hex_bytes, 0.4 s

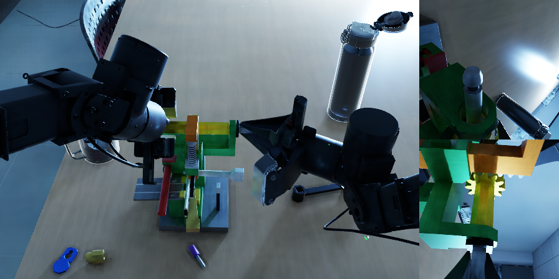R 61 433 524, -85 1 53, 0 -100 2, 10. L -60 430 527, 27 68 68, 2 -71 70, 28. Camera 600, 0 65 76, 100 0 0

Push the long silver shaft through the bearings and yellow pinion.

800800800800800800FFF8197EF6218308347EEAF3
